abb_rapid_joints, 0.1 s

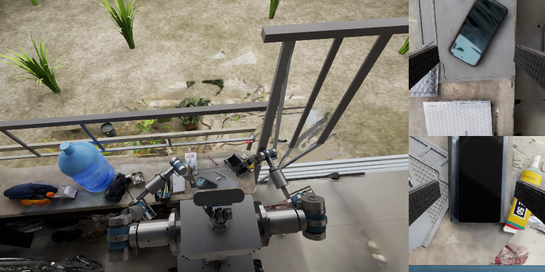R joints 127 -72 -116 -65 36 74 -20, 530 -250 71, 30 20 -93, 55 -83 0, 92. L joints -110 -88 144 -88 -29 81 36, 415 75 108, 0 -35 -94, -100 0 0, 91. Camera -151 49 1602, 53 -3 -85, -8 -100 -2
T_ROB_R: MoveAbsJ [127.2,-72.0,-116.0,-65.2,36.5,74.2,-19.7], vmax, fine, tool0;
T_ROB_R: g_MoveTo 92.0;
T_ROB_L: MoveAbsJ [-109.7,-87.7,143.5,-87.6,-29.1,81.3,36.0], vmax, fine, tool0;
T_ROB_L: g_MoveTo 91.5;

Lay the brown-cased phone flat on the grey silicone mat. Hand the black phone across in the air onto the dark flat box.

Stop;
